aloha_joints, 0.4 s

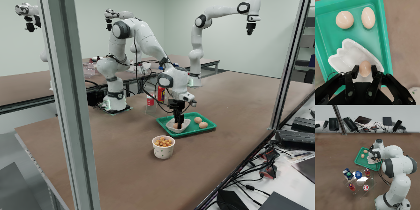R joints -7 26 14 -123 -12 147 -41, 558 75 30, 0 0 -100, 84 -54 0, 42. Camera 1285 -834 614, -66 66 -36, 71 71 1
[-0.126, 0.445, 0.247, -2.155, -0.209, 2.571, -0.709, 0.66]

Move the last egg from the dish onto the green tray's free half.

[-0.125, 0.327, 0.280, -2.172, -0.154, 2.473, -0.671, 0.04]
